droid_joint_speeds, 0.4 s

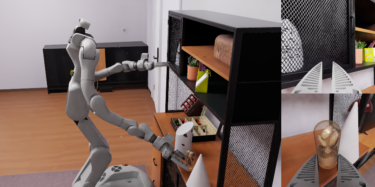R joints -79 -25 -8 -69 43 7 -29, 389 -550 72, 70 -53 -48, -61 -79 0, 62. L joints 85 11 -6 -125 -16 15 -25, 474 126 517, 87 -47 11, -48 -88 1, 29. Base. Camera -206 -1864 1039, 21 91 -34, 97 -23 0

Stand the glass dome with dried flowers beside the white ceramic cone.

[0.13, 0.09, -0.03, 0.32, -0.04, 0.17, 0.11, 0.82, 0.00, 0.00, 0.00, 0.00, 0.00, 0.00, 0.00, 0.75, 0.000, 0.000, 0.000]
